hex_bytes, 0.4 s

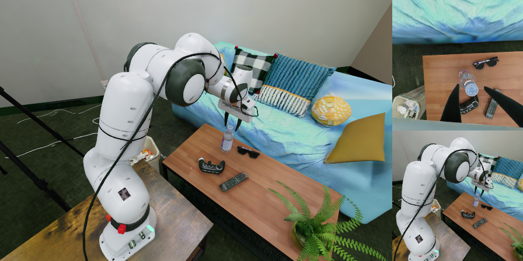R 210 675 719, -1 100 -1, 73 0 -68, 63. Camera 873, 1 70 71, 100 -2 0

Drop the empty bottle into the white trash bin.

8037F98397F97FB813C11
